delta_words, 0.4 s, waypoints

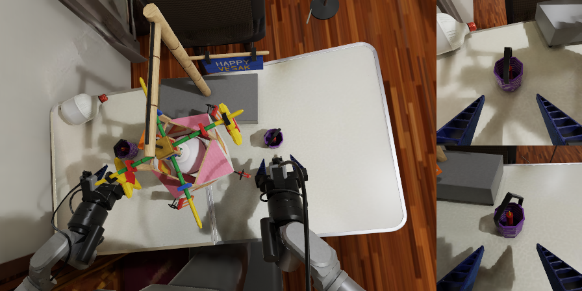R 27 826 51, -10 61 79, 99 -3 15, 81. L -508 812 24, 7 57 82, 99 7 -13, 81. Camera 903, -19 98 12, 98 19 0

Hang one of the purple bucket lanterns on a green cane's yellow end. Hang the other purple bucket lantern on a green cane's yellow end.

R right 0 tipaway 0 open 1 L left 10 down 6 away 1 tipnear 3 cw 6 open 1
